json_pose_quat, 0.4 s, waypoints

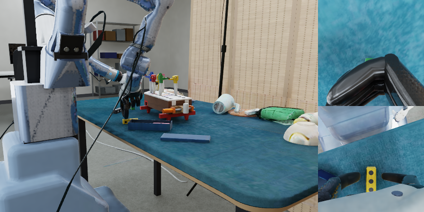R 235 1 29, -24 8 -97, 29 96 0, 35, tips -7 93 119, -23 120 145, -25 79 89, -39 79 74, -58 82 68. L 412 283 35, 0 -1 -100, 94 -35 0, 44, tips 5 91 127, 24 127 146, 24 77 86, 39 75 74, 56 75 66. Camera -234 -966 266, 54 82 -18, 84 -55 0
{"right": {"position": [0.235, 0.001, 0.029], "rotation": [0.127, -0.146, -0.981, -0.021], "gripper": 0.035, "thumb": [-0.007, 0.093, 0.119], "index": [-0.023, 0.120, 0.145], "middle": [-0.025, 0.079, 0.089], "ring": [-0.039, 0.079, 0.074], "little": [-0.058, 0.082, 0.068]}, "left": {"position": [0.412, 0.283, 0.035], "rotation": [0.005, 0.823, 0.568, -0.003], "gripper": 0.044, "thumb": [0.005, 0.091, 0.127], "index": [0.024, 0.127, 0.146], "middle": [0.024, 0.077, 0.086], "ring": [0.039, 0.075, 0.074], "little": [0.056, 0.075, 0.066]}}

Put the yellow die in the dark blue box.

{"right": {"position": [0.233, 0.000, 0.013], "rotation": [0.125, -0.146, -0.981, -0.020], "gripper": 0.036, "thumb": [-0.007, 0.094, 0.118], "index": [-0.023, 0.120, 0.144]}, "left": {"position": [0.412, 0.282, 0.036], "rotation": [0.005, 0.823, 0.568, -0.002], "gripper": 0.042, "thumb": [0.005, 0.090, 0.127]}}
